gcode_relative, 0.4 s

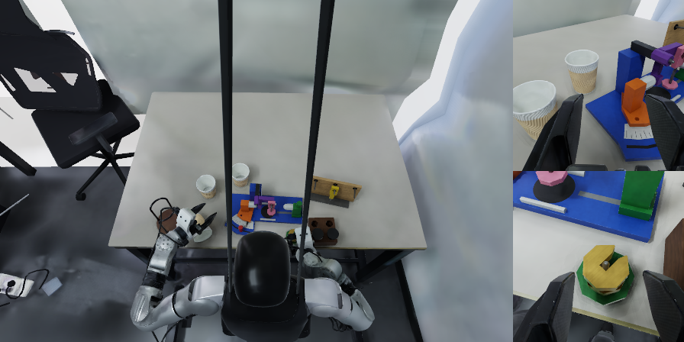R 219 -109 49, 75 22 -62, 28 -96 1, 47. L 271 186 155, 76 -62 -17, -63 -78 1, 47. Camera -117 3 1061, 51 3 -86, 3 -100 -2

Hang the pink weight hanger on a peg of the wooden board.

T1 G91 G1 X14.3 Y25.1 Z18.8 A0.9 B-6.0 C-3.8 S47.7
T2 G91 G1 X0.0 Y0.0 Z0.0 A0.0 B0.0 C0.0 S47.4
